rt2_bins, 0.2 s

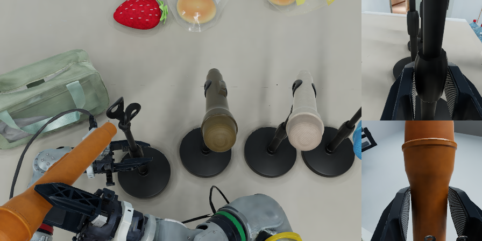R 164 210 389, 18 86 47, 27 -50 82, 38. L 314 116 123, 19 -98 -9, -98 -19 5, 24. Camera 59 35 903, 38 2 -92, 5 -100 0

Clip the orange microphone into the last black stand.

0 132 129 126 128 128 128 255 128 128 128 128 128 128 255
